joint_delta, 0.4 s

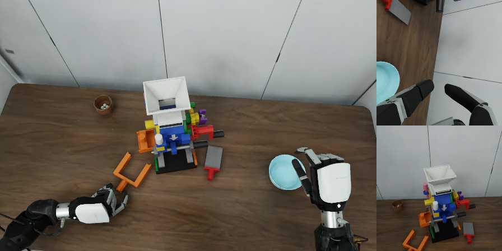R joints 2 -35 -19 -27 -36 -7 5, 404 -315 249, 75 37 -56, 54 15 83, 14, tips 0 139 178, -6 170 174, -16 123 108, -30 128 112, -51 130 118. L joints -7 50 -35 6 119 6 63, 328 194 22, 82 -27 -51, -33 -94 -3, 41, tips 49 130 169, 45 190 164, 39 129 100, 54 131 101, 76 130 103. Camera 102 -56 1005, 44 4 -90, 8 -100 0

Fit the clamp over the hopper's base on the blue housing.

R500500500500500500500505t500500500i500500500m500500500 L459480463552495518510497t500500500i500500500
